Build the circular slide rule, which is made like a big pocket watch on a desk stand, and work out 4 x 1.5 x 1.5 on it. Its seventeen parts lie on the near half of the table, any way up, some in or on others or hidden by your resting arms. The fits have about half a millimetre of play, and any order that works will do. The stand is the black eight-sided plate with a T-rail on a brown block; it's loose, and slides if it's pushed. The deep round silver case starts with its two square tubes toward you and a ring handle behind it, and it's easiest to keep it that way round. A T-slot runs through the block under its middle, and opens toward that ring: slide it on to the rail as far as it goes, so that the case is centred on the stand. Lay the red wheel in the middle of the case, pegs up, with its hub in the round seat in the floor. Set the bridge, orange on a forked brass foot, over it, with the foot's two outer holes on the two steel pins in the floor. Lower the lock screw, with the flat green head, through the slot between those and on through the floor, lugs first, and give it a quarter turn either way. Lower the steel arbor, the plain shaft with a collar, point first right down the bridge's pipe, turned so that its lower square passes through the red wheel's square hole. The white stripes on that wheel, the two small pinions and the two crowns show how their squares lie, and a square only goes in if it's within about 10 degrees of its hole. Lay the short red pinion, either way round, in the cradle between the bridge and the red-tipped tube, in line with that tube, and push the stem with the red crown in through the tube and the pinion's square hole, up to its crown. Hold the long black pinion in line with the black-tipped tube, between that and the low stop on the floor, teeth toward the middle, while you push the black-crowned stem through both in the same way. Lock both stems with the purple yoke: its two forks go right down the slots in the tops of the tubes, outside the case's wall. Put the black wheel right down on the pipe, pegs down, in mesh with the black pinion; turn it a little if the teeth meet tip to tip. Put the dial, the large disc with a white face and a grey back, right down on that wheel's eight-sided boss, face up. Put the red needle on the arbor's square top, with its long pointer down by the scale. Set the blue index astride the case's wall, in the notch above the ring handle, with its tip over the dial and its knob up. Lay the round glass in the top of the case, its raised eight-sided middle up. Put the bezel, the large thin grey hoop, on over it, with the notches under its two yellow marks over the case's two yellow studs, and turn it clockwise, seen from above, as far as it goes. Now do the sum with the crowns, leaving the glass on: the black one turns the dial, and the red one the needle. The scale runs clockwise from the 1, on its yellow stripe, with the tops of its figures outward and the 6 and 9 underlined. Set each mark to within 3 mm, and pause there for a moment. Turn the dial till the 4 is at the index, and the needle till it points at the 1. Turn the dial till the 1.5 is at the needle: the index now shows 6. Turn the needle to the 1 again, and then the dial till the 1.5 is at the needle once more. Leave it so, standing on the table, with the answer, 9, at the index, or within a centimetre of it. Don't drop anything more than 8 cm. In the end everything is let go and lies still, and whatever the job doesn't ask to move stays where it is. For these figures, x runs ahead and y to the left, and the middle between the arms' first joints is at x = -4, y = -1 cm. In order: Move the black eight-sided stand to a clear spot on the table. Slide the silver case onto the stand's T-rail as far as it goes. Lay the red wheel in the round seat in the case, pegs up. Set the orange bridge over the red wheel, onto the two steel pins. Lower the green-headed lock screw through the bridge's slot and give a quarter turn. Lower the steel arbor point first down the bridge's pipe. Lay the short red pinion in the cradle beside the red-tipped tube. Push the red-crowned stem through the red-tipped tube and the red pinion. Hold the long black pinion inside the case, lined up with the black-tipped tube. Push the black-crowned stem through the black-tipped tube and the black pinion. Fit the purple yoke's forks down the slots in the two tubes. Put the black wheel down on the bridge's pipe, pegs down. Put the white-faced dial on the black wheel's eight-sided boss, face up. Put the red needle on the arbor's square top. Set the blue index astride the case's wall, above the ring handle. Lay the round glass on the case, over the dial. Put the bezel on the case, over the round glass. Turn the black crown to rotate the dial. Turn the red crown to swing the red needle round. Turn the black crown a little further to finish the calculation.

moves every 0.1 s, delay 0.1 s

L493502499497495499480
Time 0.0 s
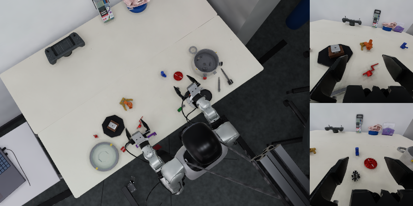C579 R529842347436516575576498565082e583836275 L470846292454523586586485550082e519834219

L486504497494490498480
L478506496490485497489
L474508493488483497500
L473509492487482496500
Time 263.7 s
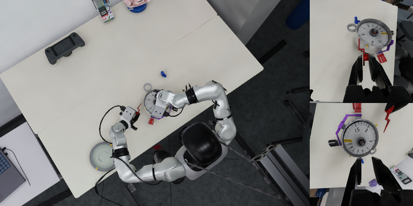C579 R502814321474594523409469526022e556763316 L476829306556560557579481442012e468796239

R505471498515488512500 L507456530500499476490
R505472499514489512500 L510459528501499476490
R503480501512490510500 L512468524500499476490
R500487501510491508500 L514471522501499476490
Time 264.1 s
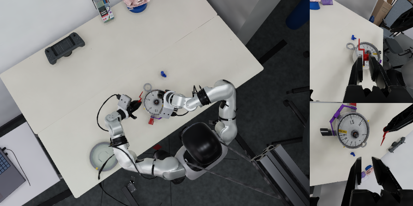C579 R504804321457584534413452509022e564759316 L480817316570543558572460443012e468795251

R494502504506494504500 L518476520502500476490
R490513507503497502500 L520479518503500476490
R492514506 L523486513503501476490
R497507505 L524492509503501478490
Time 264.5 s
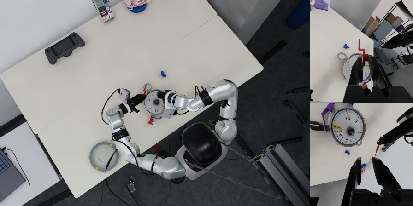C579 R502805322452580535414449501022e565759316 L485813321578525558560443444012e470797257

R499502503 L518496506502500484490
R500502501 L515496503503501489490
R500502501 L513497501504501492490
R500502501 L513499500504501494490
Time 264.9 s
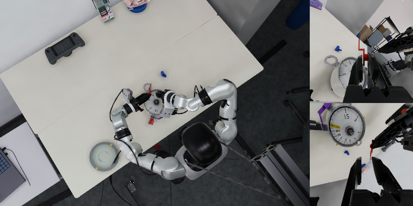C579 R501806323452580536415448501022e565760316 L491815322580510559549432445012e472802257

R500502501 L511496501504501495490
L510495501504501496490
L509496501503501496490
L509497501503501495490
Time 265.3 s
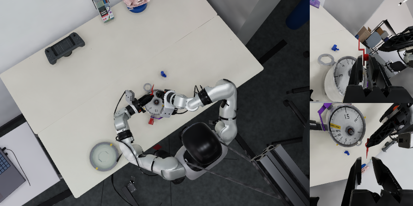C579 R501806323452580536414448501022e565760316 L494817321581506559546431444012e472805256

L509496501503501495490
L507495502503501496490
L505492502503501498490
L504492503503501499490
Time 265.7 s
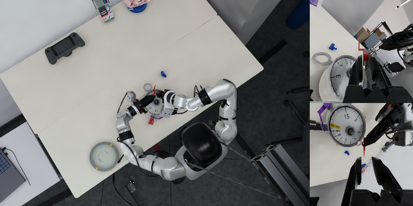C579 R501806323452580536414448501022e565760316 L496819321581503559543429444012e473807255

L502492502503501499490
L502492502503501499490
L502492502503501499490
L503493502
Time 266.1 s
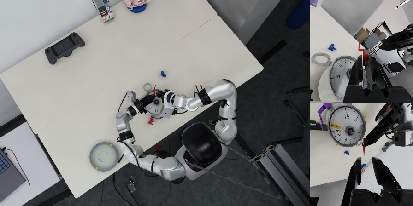C579 R501806323452580536414448501022e565760316 L496818321581503559543430443012e473807255

L502493502
L502494501
L501496501
L501498500
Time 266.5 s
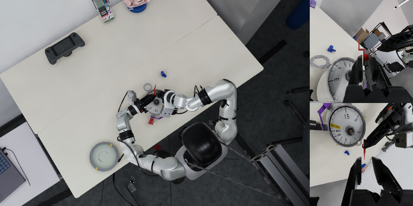C579 R501806323452580536414448501022e565760317 L496817322581501558543431442012e473807256

hold
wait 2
R497507504500499500500
R494512506500498500500
R493514507501497500500
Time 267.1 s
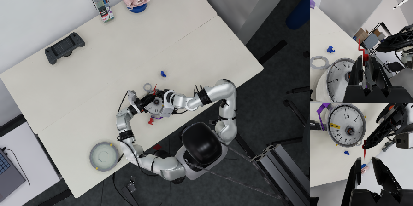C579 R500809324452580535414448501022e564761317 L496816322582501558542431441012e473807256

R495507504
R496506503
R495506503
R495507503
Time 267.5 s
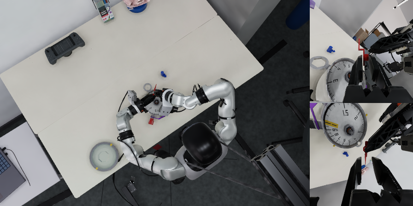C579 R499812326451580535414448499022e562763318 L496816322582501558542431441012e473807256

R495505503
R496505502
R496505502
R496505502
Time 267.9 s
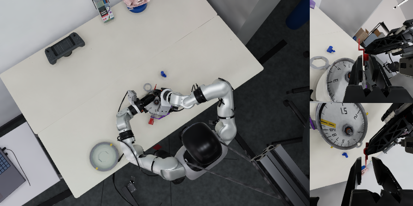C579 R497814327451580535414448499022e561765318 L496817322581501558542431442012e473807256

R497503501500499501478
R499501500500499501478
R500499500500499500491
R500499500500499500495
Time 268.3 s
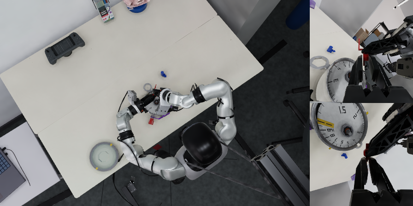C579 R496815327451580535415448499005e560765319 L496817322581501558543431442012e473807256

R500499499500500500495
R500499499500500500495
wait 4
L500500500500500500514
L500500500500500500509
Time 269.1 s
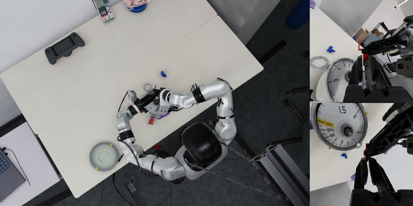C579 R496815327451580535415448499005e560765319 L496817322581501558542431442013e473807256

L500500500500500500506
hold
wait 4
L494500496
L488501492
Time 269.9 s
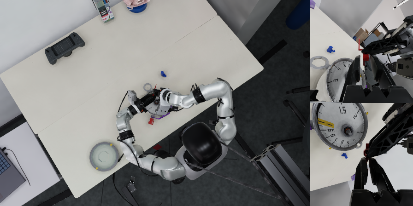C579 R496815327451580535415448499006e560765319 L496816321582500558542431441020e473807255

L479502486499498501500
L474504481498497503500
L476506480498491508500
L482506482497487511500
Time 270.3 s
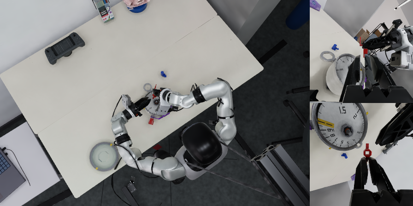C579 R496815327451580535415448499006e561765319 L487818315578505562548431446020e471805249

R507502501498501498495 L486503484498484513500
R514504501497503496495 L490499486499484514500
R525509501494505493495 L489500486499483514500
R532514502492506491495 L488498487500483515500
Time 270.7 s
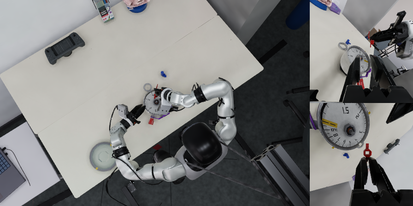C579 R500815327454582533413450502006e563765319 L482822308562521576569438462020e470804235

R537520503491508489495 L488497489501484513500
R539525502491508488495 L488497490501485512500
R536526501491507488495 L489496492501488510500
R536526502491507489495 L489497492500488510500
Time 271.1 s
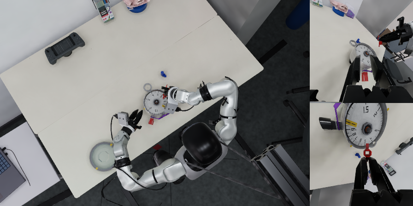C579 R510820328465589530409460513006e568766320 L479823304545530584581448475020e471802225

R536528501491507488495 L488498491500488510500
R537529500491507488495 L488498491500488510500
R536530500491507489495 L488499491500487511500
R536531500491507489495 L487498491500487511500
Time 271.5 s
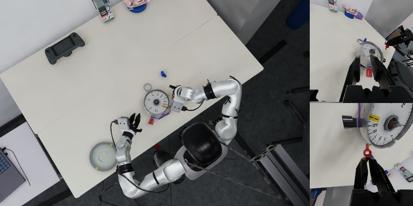C579 R522828330478595523407472525006e573768321 L475824300530537588589457488020e472799219

R535530500491507489495 L487499490500487511500
R534531500492506489495 L486498491500487511500e508500486
R534532502492506490495 L486498491500487512500e508503487
R533532502492506490495 L485498490499488512500
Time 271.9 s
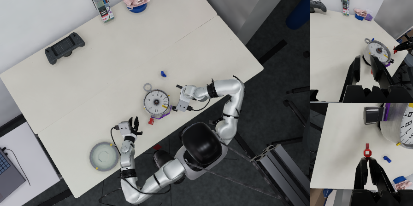C579 R534839330492599514407487535006e577772322 L472825296510541591594468505020e475796212

R528531502493506492495 L484500488498487513500
R523529501495505493495 L484499489499486513500
R520526501496504494495 L486500489499487512500
R513517500498502496495 L490499493500492508500
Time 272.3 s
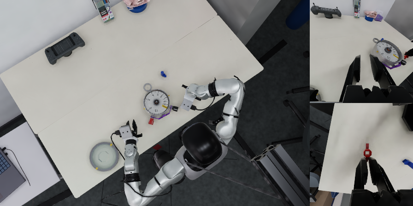C579 R542849331500600508409496542006e578776323 L468826292491544589596480519020e478797209

R508515499498501497495 L489500492499492509500
R505515498 L488502490498490510500
R505516499 L488504488498489510500
R505512499 L490502491499491508500
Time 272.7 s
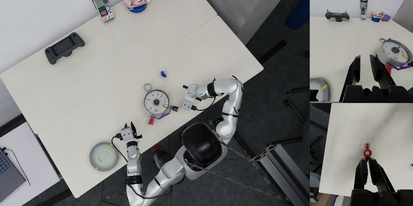C579 R543853331501600507409498542006e577778324 L465827289479544587595489529020e480798207

R505508499e502507501 L491502492499493507500
R505505498 L492502492498493506500
R504503499 L491503491498492506500
R503501499 L492503492498492507500
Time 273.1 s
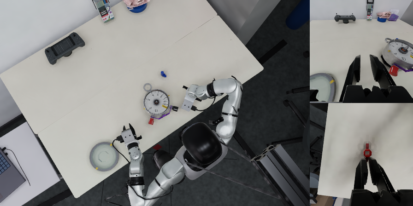C579 R543854331501600507409498542006e577780324 L463827287469543585593495536020e481799205

R504502498 L492504491498493507500
R504502498 L495505493498496504500
R503502499 L496504495498497502500
R502501499 L497503497
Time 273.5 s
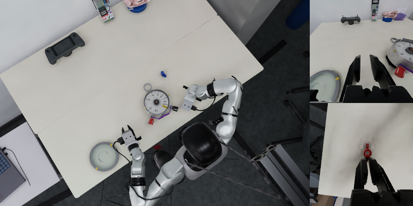C579 R543855331502600506409499542006e577780324 L462827286462542583591500541020e482800205

L498503497
L499503498
L499503498
L500503498
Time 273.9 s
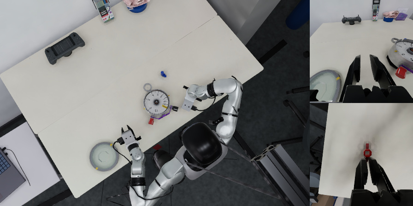C579 R543855331502600506409499542006e577780324 L461827286461542582591501542020e482800205

L500502498
hold
hold
hold
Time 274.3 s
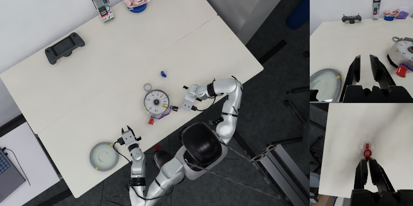C579 R543855331502600506409499542006e577780324 L461828285461543582590501543020e482799205

hold
R500503500
R500505501
R500506501
R499505502
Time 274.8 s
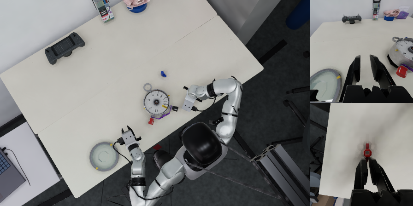C579 R544856330503600506409500543006e577781324 L461828285461543582590501543020e482799205

R499504501
R498504501
R498503501
R500500500
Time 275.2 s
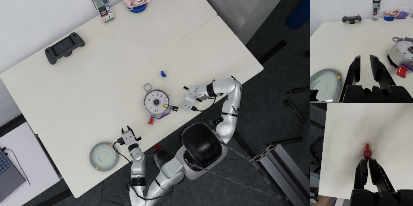C579 R544857331503600506410500543006e577781324 L461828285461543582590501543020e482799205

hold
hold
hold
hold
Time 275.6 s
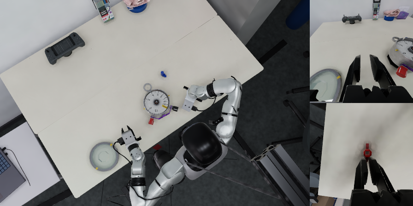C579 R544857331502600506410499543006e577781324 L461828285461543582590501543020e482799205

R500500500500500499514
R500500500500500499512
R500500500500500500509
hold
hold
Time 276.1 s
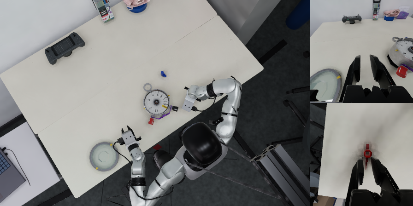C579 R544857331503600506409500542016e577781324 L461828285461543582590501543020e482799205

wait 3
R499494500
R499488500
R498479498
R498475496
R496481493499499500515
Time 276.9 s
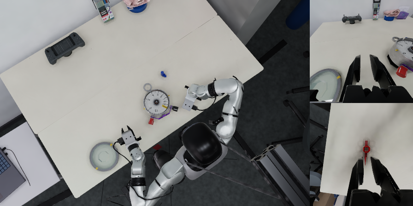C579 R544852331502600507410499543016e578779324 L461828285461543582590501543020e482799205

R496489491499499500515
R495495491499499500509
R494495492
R494495493
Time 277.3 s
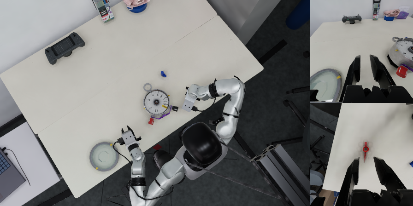C579 R543848328503600506409500542031e578776323 L461828285461543582590501543020e482799205

R494495493
R495496494
R497497496
R498498498
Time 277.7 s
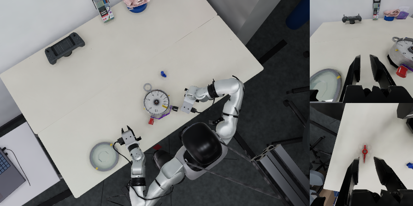C579 R542847326503600506409500542031e577776323 L461828285461543582590501543020e482799205

R498499499
R498499500
R498499500
R498499500
hold
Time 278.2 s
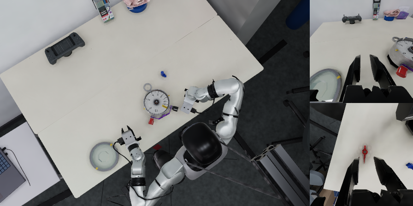C579 R542846326502600506409500542031e577776323 L461828285461543582590501543020e482799205

hold
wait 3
R501509501498500501500
R502516501
R502519502497501502500
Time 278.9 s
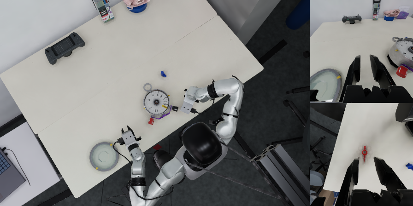C579 R542849326502600504409500542031e577777323 L461828285461543582590501543020e482799205

R502513502
R501511502
R501511501
R502512501
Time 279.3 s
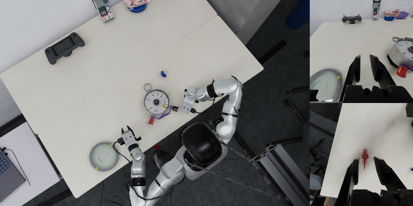C579 R541853326500600502409499542031e577779324 L461828285461543582590501543020e482799205

R502510502
R502510502
R502510501
R503510501
